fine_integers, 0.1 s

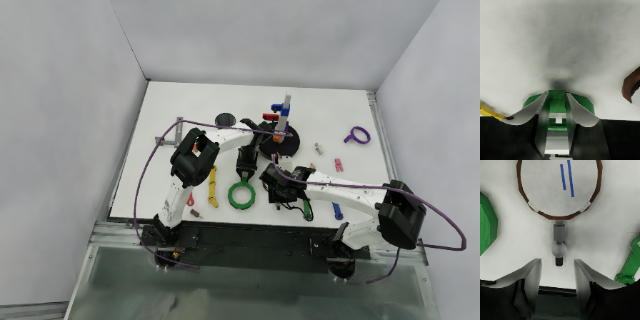R 156 -86 64, 38 5 -92, 13 -99 0, 39. L 245 46 24, -12 2 -99, -12 -99 -1, 18. Camera -159 42 930, 47 3 -88, 6 -100 0
15605,-8617,6380,-30535,-1995,-6114,3886,24548,4554,2402,-31144,1813,1857,1764

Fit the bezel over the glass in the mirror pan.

16614,-8371,4134,-30519,-1995,-6097,3866,25124,6020,6037,-31288,1772,1614,0
